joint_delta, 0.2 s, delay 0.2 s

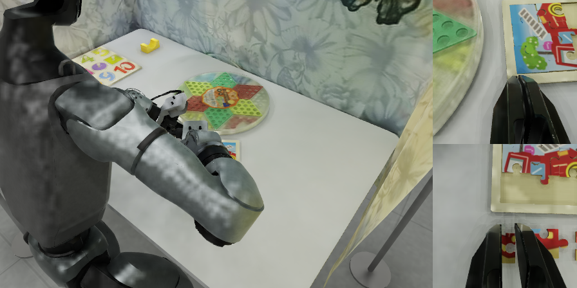R joints -24 -69 40 -43 74 43 -25, 190 -115 31, 44 34 -83, 62 -78 1, 10. L joints -21 14 -24 -14 6 44 -34, 272 -23 13, 45 -69 -56, -84 -54 0, 0. Camera -156 -451 579, 55 46 -70, 64 -77 0

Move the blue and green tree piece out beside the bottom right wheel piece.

R315633519673545599521499 L502502501503500511500500
